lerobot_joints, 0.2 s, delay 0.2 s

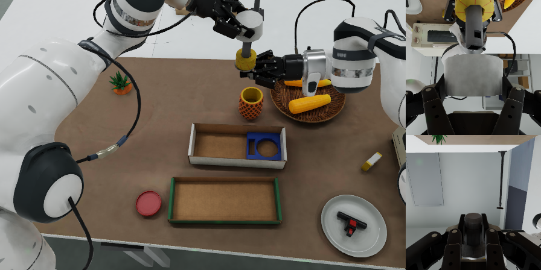R joints 5 26 5 -96 88 100 59, 628 -4 285, -5 100 -7, -100 -5 1, 25. L joints -2 18 -23 -78 -50 113 -101, 629 -11 447, 4 -85 -53, 100 5 -1, 70. Camera -4 16 949, 52 10 -85, 10 -99 -6
{"right_j1.pos": 5.4, "right_j2.pos": 25.6, "right_j3.pos": 5.0, "right_j4.pos": -96.5, "right_j5.pos": 88.2, "right_j6.pos": 99.6, "right_j7.pos": 59.2, "right_grip.pos": 29, "left_j1.pos": -2.0, "left_j2.pos": 18.2, "left_j3.pos": -22.8, "left_j4.pos": -77.6, "left_j5.pos": -50.3, "left_j6.pos": 112.6, "left_j7.pos": -101.0, "left_grip.pos": 80}

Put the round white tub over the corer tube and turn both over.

{"right_j1.pos": 5.4, "right_j2.pos": 25.6, "right_j3.pos": 5.0, "right_j4.pos": -96.5, "right_j5.pos": 88.2, "right_j6.pos": 99.6, "right_j7.pos": 59.2, "right_grip.pos": 0, "left_j1.pos": -1.7, "left_j2.pos": 18.0, "left_j3.pos": -22.9, "left_j4.pos": -80.7, "left_j5.pos": -51.6, "left_j6.pos": 114.7, "left_j7.pos": -98.3, "left_grip.pos": 34}
